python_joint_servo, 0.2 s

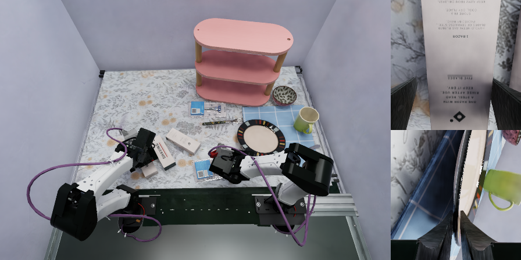R joints 66 89 34 -31 61 -1, 211 -204 52, 82 -34 -47, 41 -24 88, 6. L joints -23 60 30 -42 -23 -49, 187 273 28, 42 25 -87, 51 -86 -1, 74. Camera -185 18 943, 50 2 -87, 0 -100 -2
right.servo_j([1.145, 1.547, 0.585, -0.536, 1.070, -0.016])
right.gripper.move(0.006)
left.servo_j([-0.394, 1.053, 0.525, -0.727, -0.407, -0.856])
left.gripper.move(0.074)

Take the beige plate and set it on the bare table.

right.servo_j([1.250, 1.479, 0.693, -0.758, 1.216, 0.031])
right.gripper.move(0.000)
left.servo_j([-0.351, 0.972, 0.754, -0.962, -0.293, -0.817])
left.gripper.move(0.067)
